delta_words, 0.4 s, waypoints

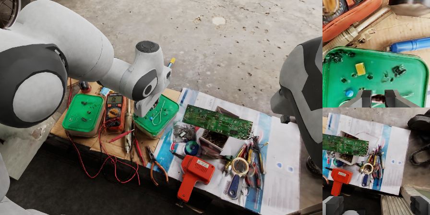R 344 469 268, -3 100 0, 98 3 -18, 78. L -28 730 501, 4 100 -3, 52 0 85, 15. Camera 840, 0 83 55, 100 0 0

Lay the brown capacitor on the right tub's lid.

R right 0 tipaway 0 L right 7 down 21 away 5 ccw 1 tipright 1 close 4
